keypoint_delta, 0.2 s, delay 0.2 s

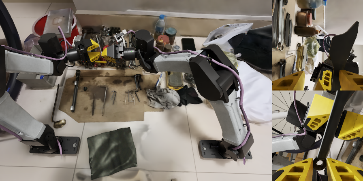R -143 427 394, -100 1 -4, 0 95 31, 17. L -192 447 448, 90 12 42, 9 -99 10, 43. Camera 617, -1 89 46, 100 1 0

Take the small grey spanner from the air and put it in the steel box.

R500501500501517506501485496 L505495500501491495501500499
